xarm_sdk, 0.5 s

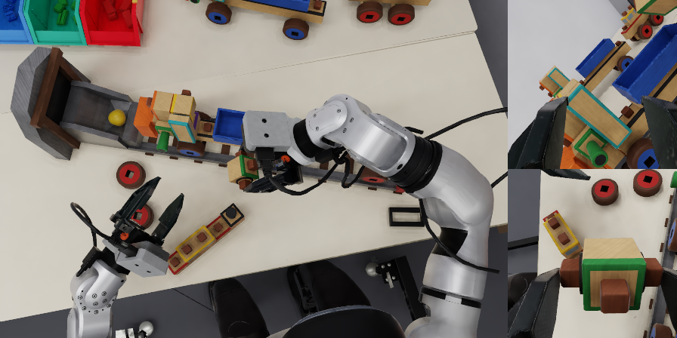R 286 45 206, -8 75 -65, 99 -4 -16, 58. L 275 167 190, 71 -70 4, -50 -54 -68, 43. Camera 138 62 822, 23 -4 -97, -17 -98 0
right.set_servo_cartesian([285.7, 44.9, 205.9, -165.9, -47.6, 77.0])
right.set_gripper_position(600)
left.set_servo_cartesian([274.9, 166.8, 190.2, -87.0, -47.1, -136.8])
left.set_gripper_position(447)

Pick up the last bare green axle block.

right.set_servo_cartesian([313.1, 63.1, 215.2, -153.8, -54.7, 59.7])
right.set_gripper_position(172)
left.set_servo_cartesian([277.2, 136.2, 197.8, -80.8, -37.4, -141.9])
left.set_gripper_position(451)
